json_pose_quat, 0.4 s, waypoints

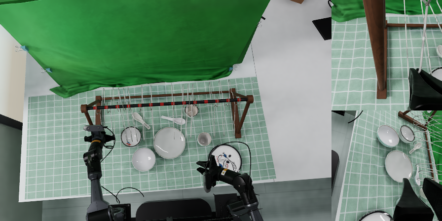R 209 -119 250, 35 65 -67, 87 4 49, 25. L 420 345 168, 63 -2 -77, -2 -100 1, 2. Camera 165 41 1524, 24 -2 -97, -7 -100 0
{"right": {"position": [0.209, -0.119, 0.250], "rotation": [0.071, -0.568, -0.716, -0.399], "gripper": 0.025}, "left": {"position": [0.420, 0.345, 0.168], "rotation": [0.006, 0.942, -0.006, 0.336], "gripper": 0.002}}

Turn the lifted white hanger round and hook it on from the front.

{"right": {"gripper": 0.026}, "left": {"position": [0.423, 0.349, 0.169], "rotation": [0.006, 0.939, -0.003, 0.343], "gripper": 0.000}}
